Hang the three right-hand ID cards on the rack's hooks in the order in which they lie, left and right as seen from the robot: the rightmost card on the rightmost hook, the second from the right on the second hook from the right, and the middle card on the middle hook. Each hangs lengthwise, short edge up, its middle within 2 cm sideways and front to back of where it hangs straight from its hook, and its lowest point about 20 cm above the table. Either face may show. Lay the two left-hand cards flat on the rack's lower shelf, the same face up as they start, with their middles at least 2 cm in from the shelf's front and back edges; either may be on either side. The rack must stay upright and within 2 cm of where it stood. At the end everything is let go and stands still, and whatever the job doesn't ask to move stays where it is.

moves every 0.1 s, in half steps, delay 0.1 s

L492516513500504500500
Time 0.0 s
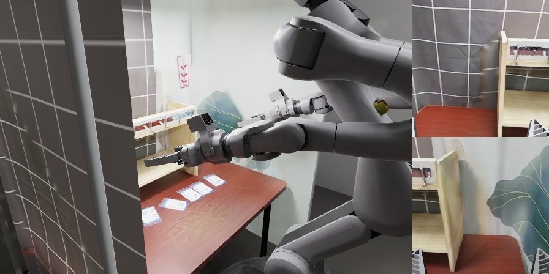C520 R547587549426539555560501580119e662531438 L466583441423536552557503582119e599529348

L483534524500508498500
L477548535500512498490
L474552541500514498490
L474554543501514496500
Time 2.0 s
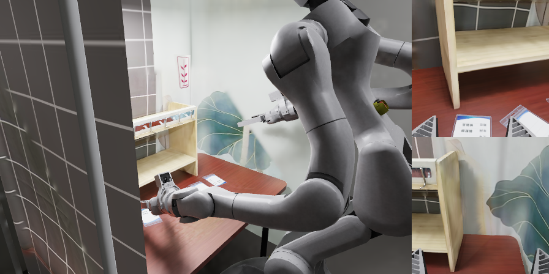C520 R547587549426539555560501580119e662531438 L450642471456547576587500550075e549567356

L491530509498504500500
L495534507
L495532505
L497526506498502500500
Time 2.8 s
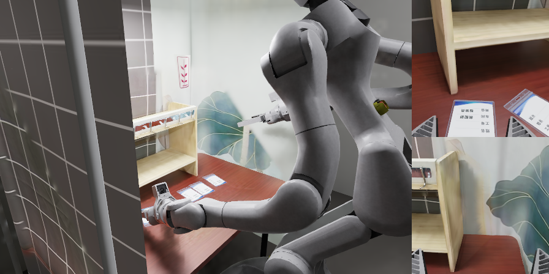C520 R547587549426539555560501580119e662531438 L448654473458549576588500548075e543570360

L499510504
L500510502498502502500
L500510502
L500508502
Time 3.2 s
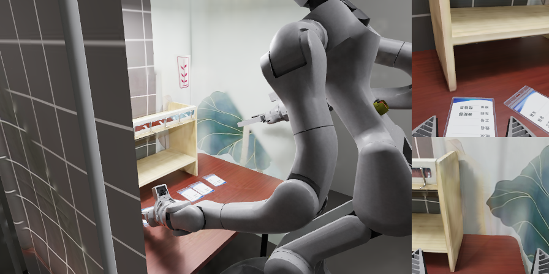C520 R547587549426539555560501580119e662531438 L448656473459550577588500547075e542570361

L498506502
hold
hold
hold
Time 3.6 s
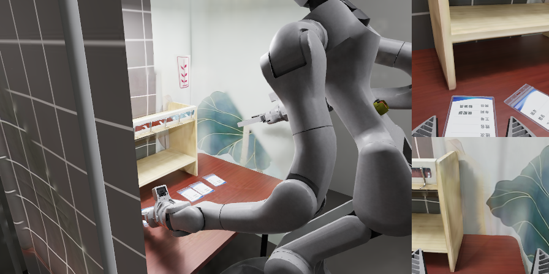C520 R547587549426539555560501580119e662531438 L448657474459550577588500547075e541571362

hold
L496508501500502500500
L493514505
L493514507
L495512505
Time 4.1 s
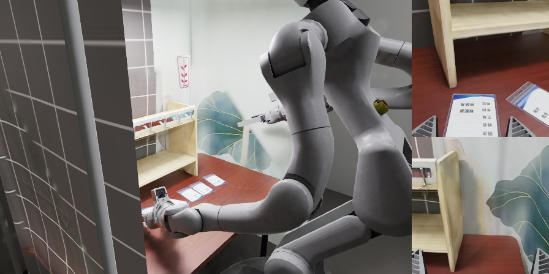C520 R547587549426539555560501580119e662531438 L447659474459550577588500547075e540571363

L497510504500504500500
L499510504
L498506502
L500506502
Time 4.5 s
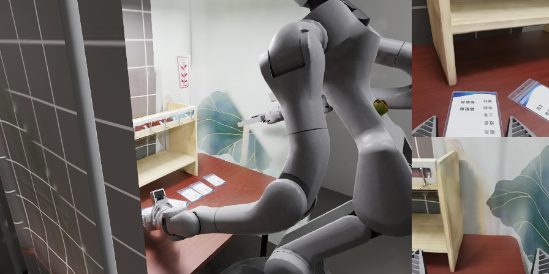C520 R547587549426539555560501580119e662531438 L446661475460550577589500546075e538572364

L502508502
L502506500
L502504500
hold
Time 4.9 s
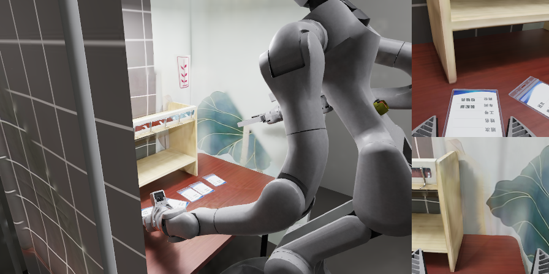C520 R547587549426539555560501580119e662531438 L446662475460550577589500545075e537572365

L502502502
hold
hold
hold
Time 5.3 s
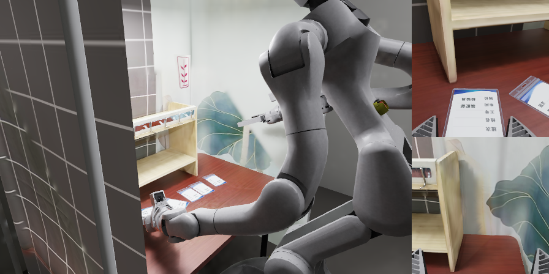C520 R547587549426539555560501580119e662531438 L446662475460550577589500545075e537572365

hold
L502502500
hold
hold
hold
hold
hold
L500500500
L500498500
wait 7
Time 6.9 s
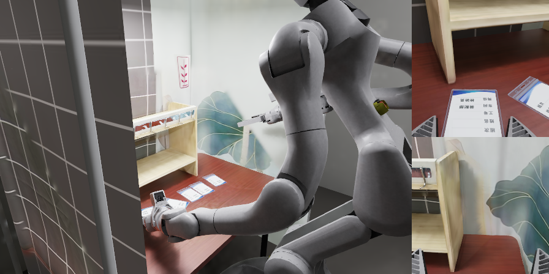C520 R547587549426539555560501580119e662531438 L446662475461550577589500545075e537572365

hold
L500498500
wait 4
L498500498500500500495
L500500498500500500495
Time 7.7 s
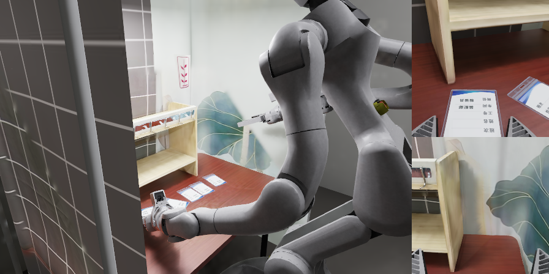C520 R547587549426539555560501580119e662531438 L447662475461550577589500545073e537572365

L500500500500500500495
L500500500500500500495
L500500502500500500495
L500500502500500500495
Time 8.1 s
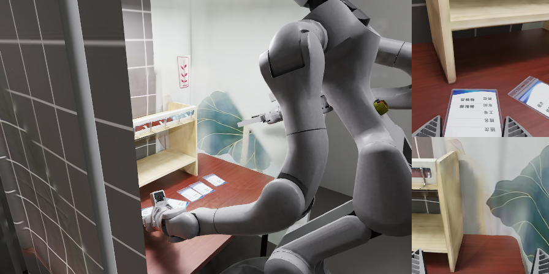C520 R547587549426539555560501580119e662531438 L446662475461550577589500545065e537572365

L500500500500500500495
L500500500500500500495
L500500502500500500495
L500500500500500500495
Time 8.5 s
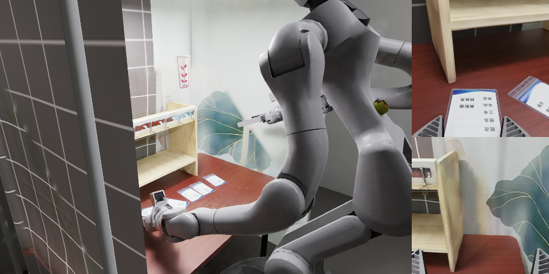C520 R547587549426539555560501580119e662531438 L446662475461550577589500545062e537572365

L500500500500500500509
hold
hold
hold
